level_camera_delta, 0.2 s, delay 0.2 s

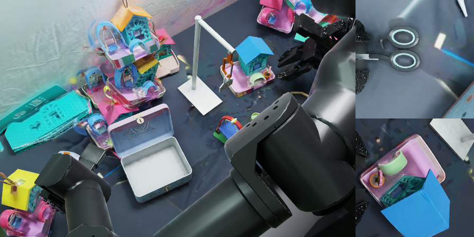R 320 1015 705, -54 83 14, 25 0 97, 29. L -252 1069 274, 0 100 0, 90 0 -44, 7. Camera 1084, 0 89 46, 100 0 0

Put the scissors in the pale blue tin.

R512497491493488475499 L503452500500500500493
